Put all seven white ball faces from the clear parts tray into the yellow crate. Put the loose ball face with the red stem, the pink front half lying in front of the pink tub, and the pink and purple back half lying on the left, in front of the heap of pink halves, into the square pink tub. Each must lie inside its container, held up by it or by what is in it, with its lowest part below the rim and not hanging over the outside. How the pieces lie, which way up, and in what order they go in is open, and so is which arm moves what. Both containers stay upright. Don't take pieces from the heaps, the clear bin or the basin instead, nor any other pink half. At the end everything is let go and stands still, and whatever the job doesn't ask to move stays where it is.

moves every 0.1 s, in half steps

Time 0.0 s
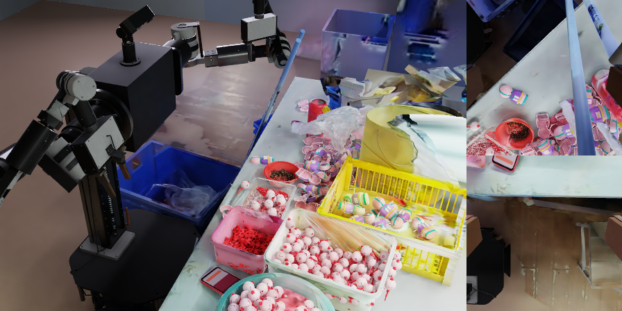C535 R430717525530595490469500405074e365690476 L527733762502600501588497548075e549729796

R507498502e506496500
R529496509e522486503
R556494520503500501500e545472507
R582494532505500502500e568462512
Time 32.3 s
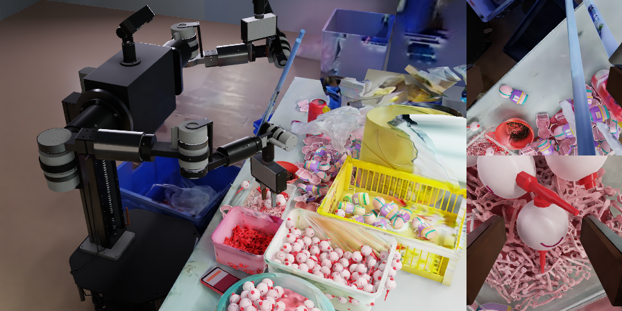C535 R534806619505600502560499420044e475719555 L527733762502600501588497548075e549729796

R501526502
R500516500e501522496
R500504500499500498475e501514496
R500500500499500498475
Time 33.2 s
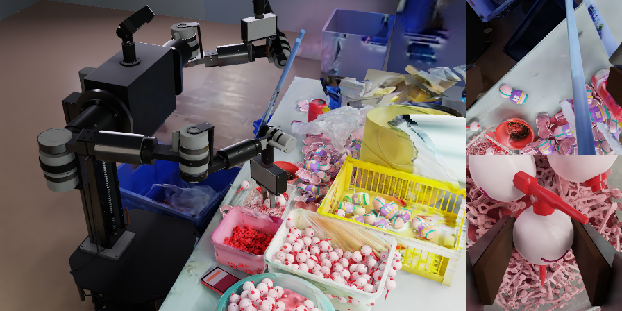C535 R534808619505600501561498421031e475722555 L527733762502600501588497548075e549729796

R500472500
R500472500
R500482500
R500482500
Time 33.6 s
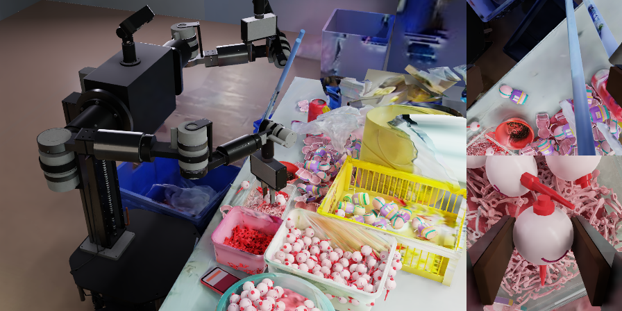C535 R534804619505600501561498421031e475719555 L527733762502600501588497548075e549729796

R500476500
R500474500
R500472500
R500482500
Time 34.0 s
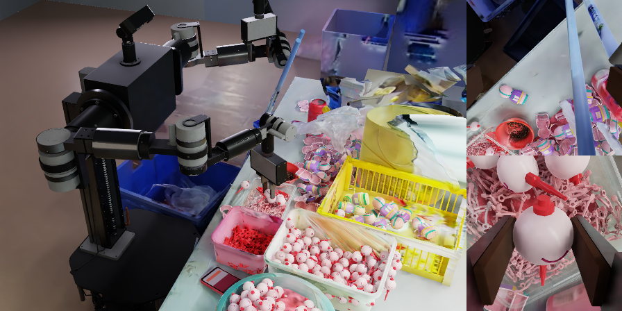C535 R533798619505600501561498421031e475716555 L527733762502600501588497548075e549729796

R500494500e501510497
Re501512497
hold
hold
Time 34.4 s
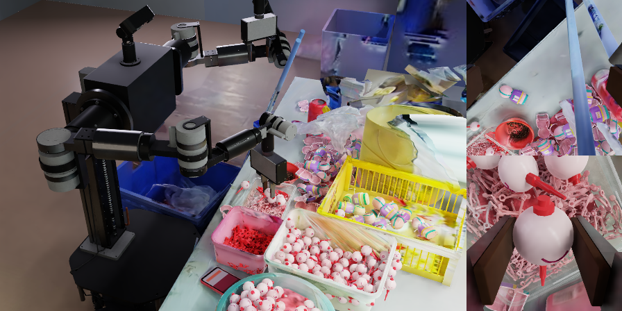C535 R533797619505600501561498421031e475717554 L527733762502600501588497548075e549729796

hold
hold
hold
R530478502505508492490e499494496
R604418501520528474490e495478487
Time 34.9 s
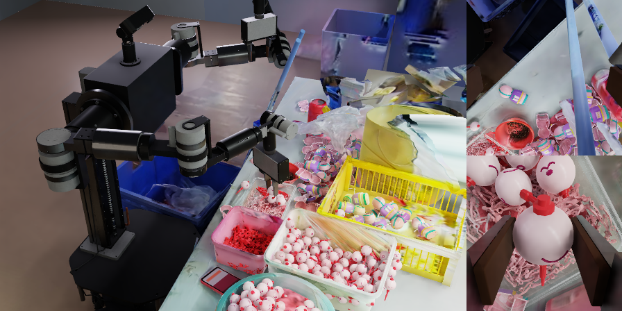C535 R540792619512599506555498417031e474715553 L527733762502600501588497548075e549729796

R672348487536548457490e492460477
R693304463542554451490e489452474
R663306446539548456490e489454476
R596368455526532472490e492470484
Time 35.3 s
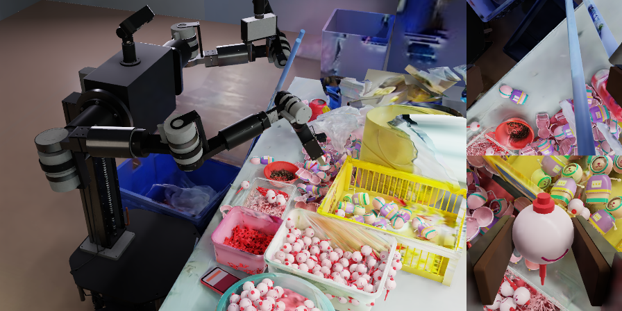C535 R575757613546586521525510404031e472707549 L527733762502600501588497548075e549729796

R533450480509512490490e496488495
R505492496
hold
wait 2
R513510502501502497490e502508506
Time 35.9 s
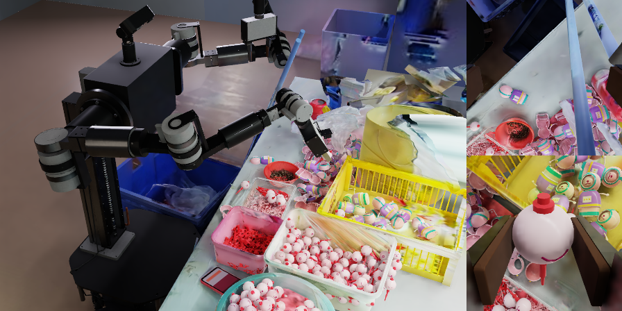C535 R579751610551583522520513403031e472705548 L527733762502600501588497548075e549729796

R545536501506508494490e508530516
R577570496513516489490e514558527
R594602490516522486490e515578535
R590626485514526484490e513588542
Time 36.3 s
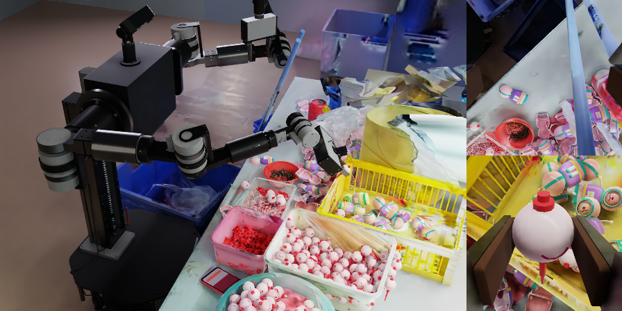C535 R595764608561576522510520403031e475717554 L527733762502600501588497548075e549729796

R576636481512524485490e507590544
R555634480509520488490e503582544
R531614485506516494490e500564536
R512570493503508497490e499538522
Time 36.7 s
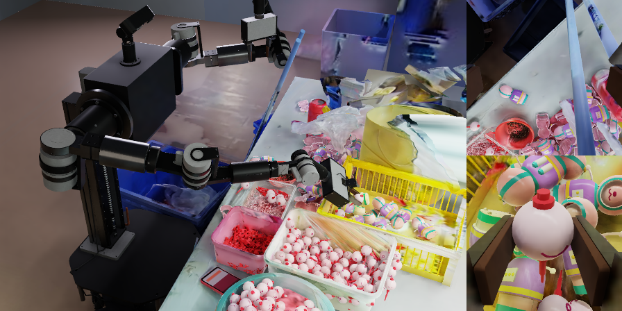C535 R609792604572567516497526404031e475734563 L527733762502600501588497548075e549729796

R502526499e500514506
R500506500
hold
hold
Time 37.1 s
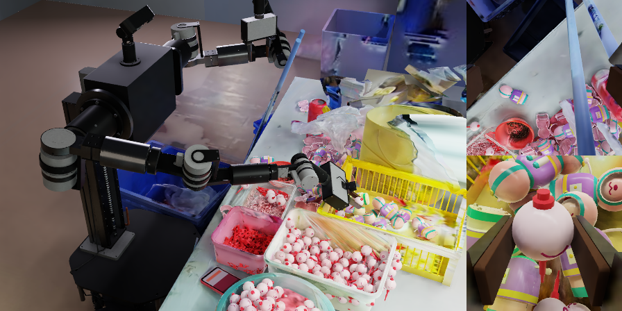C535 R609794604573567515496526404031e475736564 L527733762502600501588497548075e549729796

hold
R501508502
R504514501
R504514501
R503512503
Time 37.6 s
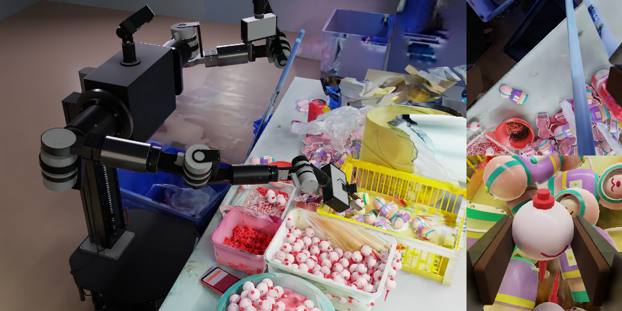C535 R610797604573567515496526404031e475736567 L527733762502600501588497548075e549729796

R503510503
R503510501
R503508501
R501504502502502499514
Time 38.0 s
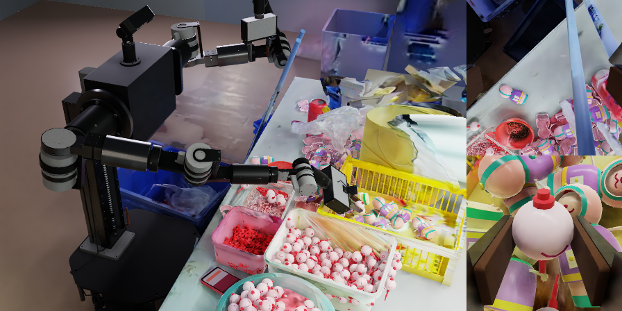C535 R611798604573567515496526404031e475736570 L527733762502600501588497548075e549729796

R500500500502500499514
hold
hold
hold
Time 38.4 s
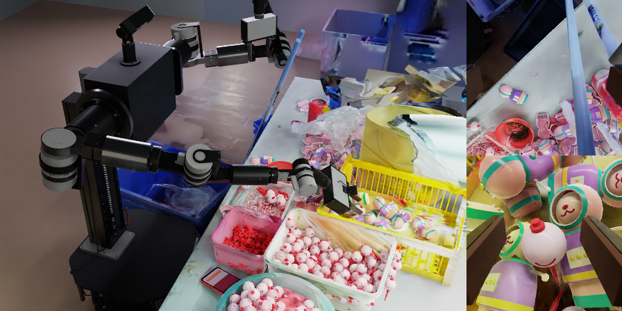C535 R611798604573567516496527404044e475737569 L527733762502600501588497548075e549729796

hold
R496490499
R491478499
R492474495
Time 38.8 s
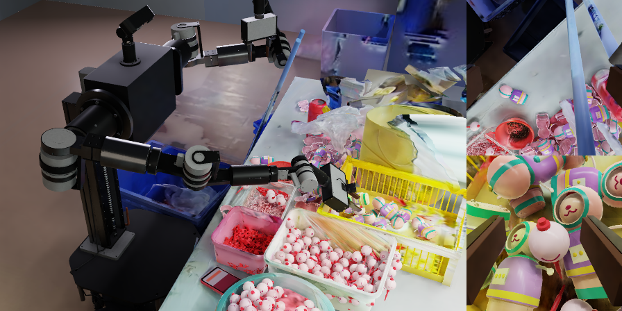C535 R609796604573567516496527404044e475737565 L527733762502600501588497548075e549729796

R494486496
R499498496
hold
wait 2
R494484506501500504500e501488496
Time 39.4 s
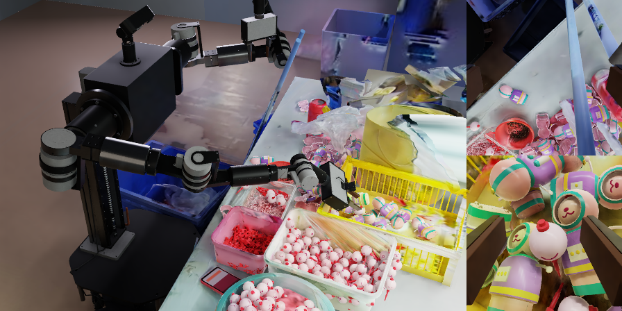C535 R608794604572567516496527404044e475735561 L527733762502600501588497548075e549729796

R473446518508496510500e501468472
R439412532512492517500e497446439
R401410531509490524500e492432424
R377426523505490530500e486428424
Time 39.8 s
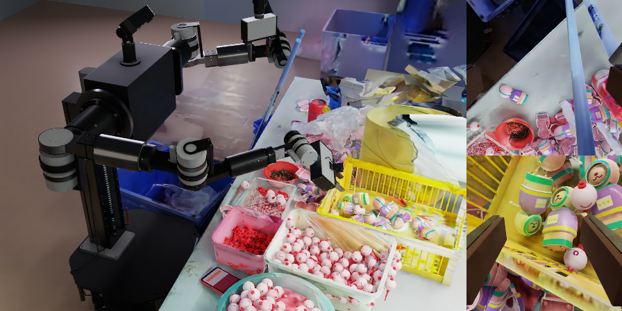C535 R590778611558577526497534406044e474725550 L527733762502600501588497548075e549729796

R377450508500492530500e484436438
R417474500498494518500e488460460
R471490498498498505500e495484485
R497498499
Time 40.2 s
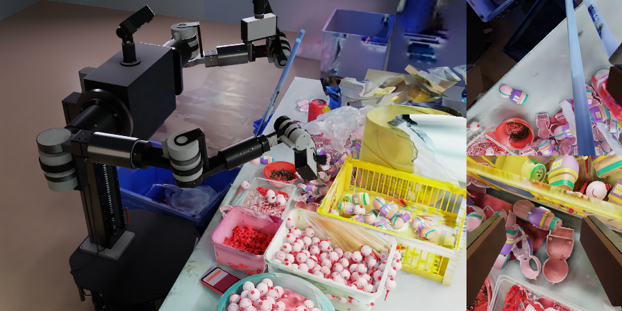C535 R576773612548583527496533406044e472717542 L527733762502600501588497548075e549729796

hold
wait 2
R462534514499496515500e502502506
R372604540493490545500e505508519
R311636547487486564500e508512527
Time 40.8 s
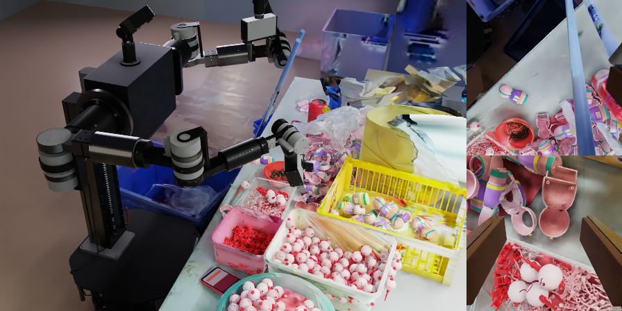C535 R562784616532591526494529405044e473717544 L527733762502600501588497548075e549729796

R346596528489488551500e506508523
R439536509494496519500e502504510
R492506503
hold
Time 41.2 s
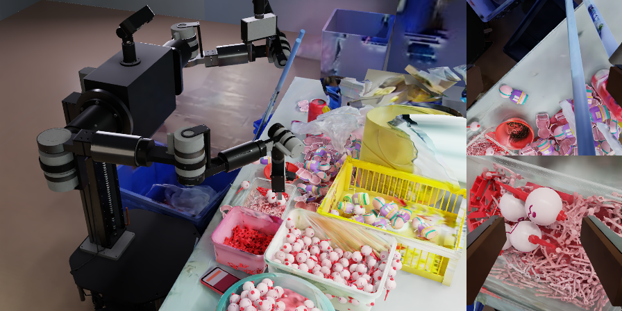C535 R543796619510597522493523403044e473719547 L527733762502600501588497548075e549729796

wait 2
R501512502
R504524505503498501500
R502526506
R501518504
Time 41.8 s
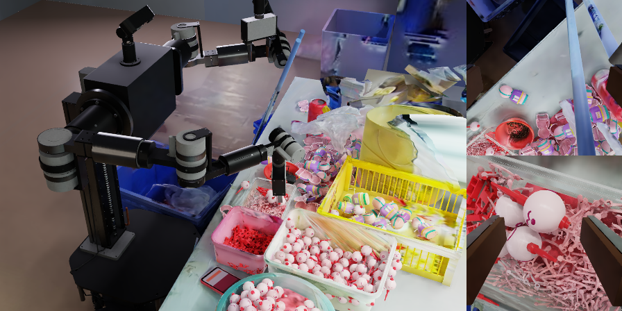C535 R544801620509597523493524403044e474722548 L527733762502600501588497548075e549729796

R501520504
R502526506
R502526506
R502524506
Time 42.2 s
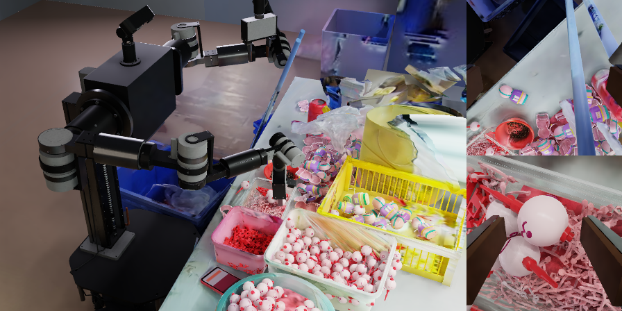C535 R544805621509597523493524403044e474724550 L527733762502600501588497548075e549729796

R502522506
R499516504
R499508503500500500475
R501502502500500500475
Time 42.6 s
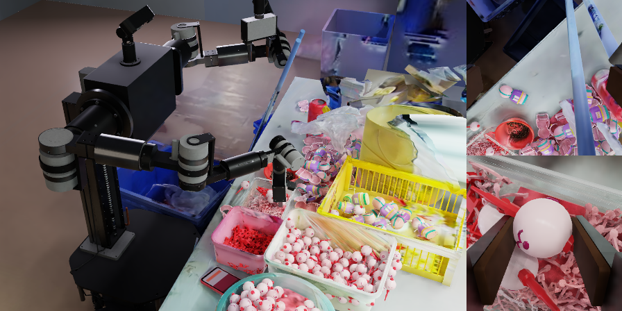C535 R544808622509597523493524403031e474726551 L527733762502600501588497548075e549729796

R500500500500500500489
R500500500500500500489
R500500500500500500489
R499488498
R499476496
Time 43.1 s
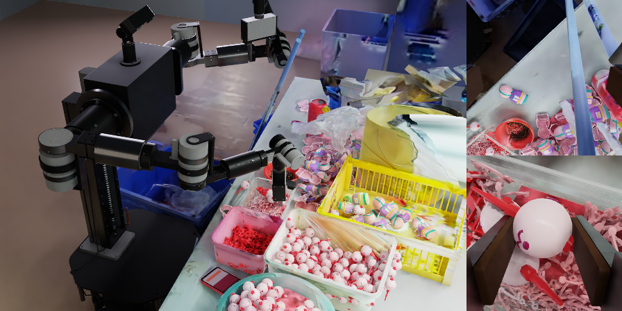C535 R544807622509597523493524403031e474725550 L527733762502600501588497548075e549729796

R501472496
R501472497
R499472498
R499472496
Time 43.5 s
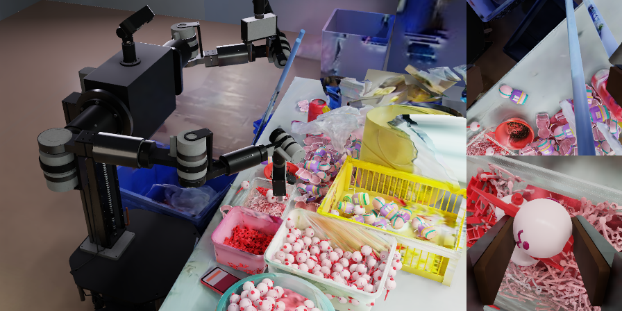C535 R544801621509597523493524403031e474722549 L527733762502600501588497548075e549729796

R499478496
R500490500
hold
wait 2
R525488493499504492490e500496500
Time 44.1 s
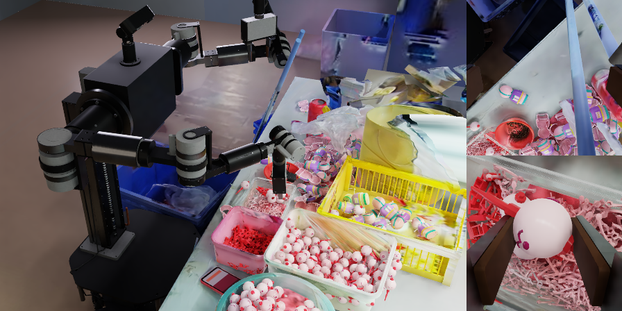C535 R545798621511597523493524403031e474720549 L527733762502600501588497548075e549729796

R584456478499510473490e500486500
R639420461497514456490e498478501
R655394446495518451490e499476503
R634394447496516455490e498478501
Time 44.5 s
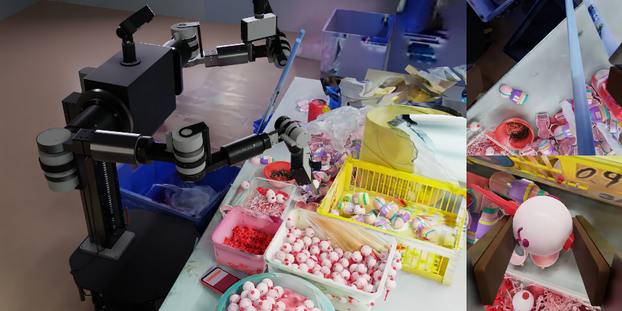C535 R574780612544588517490524403031e474716549 L527733762502600501588497548075e549729796

R583426464498510471490e497484499
R526472484498504490490e500494500
R503496497
hold
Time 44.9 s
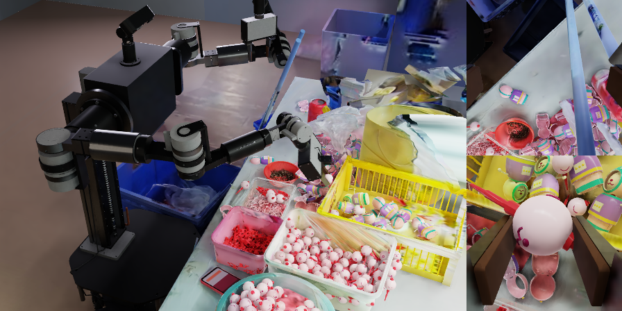C535 R581773608552584515489524404031e473715549 L527733762502600501588497548075e549729796

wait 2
R516506498499502498490e503508509
R555522493498504488490e508526529
R588546483497506480490e511544547
R594570472493508479490e512556562
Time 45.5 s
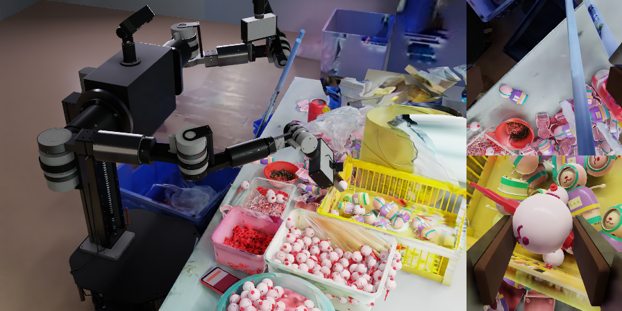C535 R596780604562578510488523403031e475721556 L527733762502600501588497548075e549729796

R578582470489508481490e507558568
R551580475489506487490e503550554
R524556483492502495490e500532536
R506524498e500510513
